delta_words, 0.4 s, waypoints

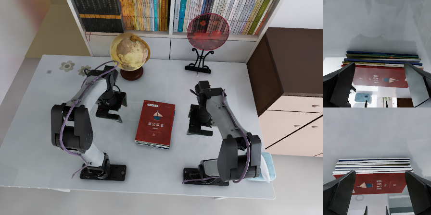R 143 809 351, -3 100 -4, -16 -4 -99, 87. L -179 815 413, 1 100 -6, 16 6 98, 87. Camera 917, 1 88 48, 100 -1 0

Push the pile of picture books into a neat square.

R right 6 up 7 away 10 tipaway 2 cw 1 tipright 1 open 1 L left 2 up 12 away 6 tipaway 3 cw 1 tipleft 1 open 1
